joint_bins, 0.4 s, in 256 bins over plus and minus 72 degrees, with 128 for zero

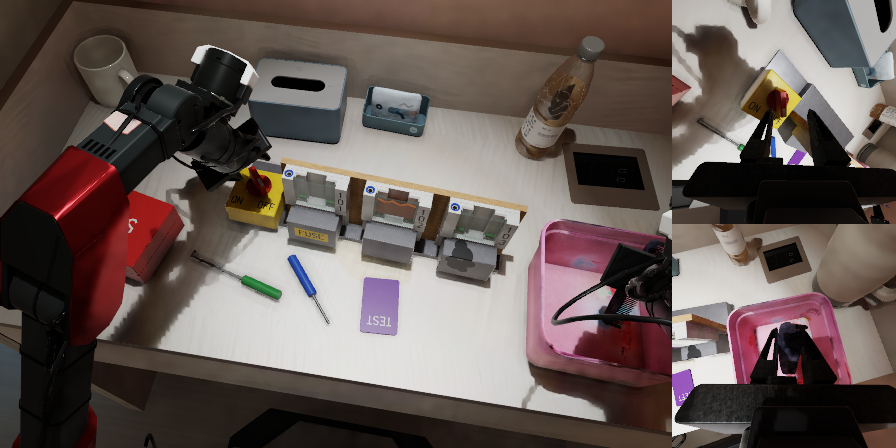R joints 9 95 -69 22 -15 15, 377 -314 156, 71 -15 -69, -22 -98 -1, 24. L joints -19 129 -118 56 -4 -58, 451 203 108, 44 -12 -89, 59 -71 38, 41. Camera 46 -7 692, 49 10 -86, 21 -98 0

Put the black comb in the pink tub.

128 130 148 106 128 128 123 128 128 128 128 128 128 105
